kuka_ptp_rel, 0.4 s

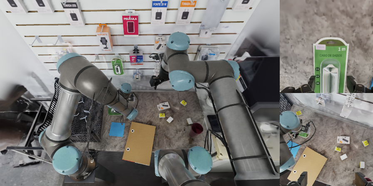R joints 92 -115 112 -94 -88 -196, 340 -151 526, 12 4 -99, 31 -95 0, 88. L joints 48 -50 122 -153 -80 -135, 457 131 52, 1 23 -97, -100 -3 -2, 63. Camera -128 -32 1162, 55 0 -83, 0 -100 0

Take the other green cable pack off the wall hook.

L: PTP_REL {A1 0.03, A2 0.00, A3 -0.12, A4 0.10, A5 0.00, A6 0.02}
L: GRIP(62.2)
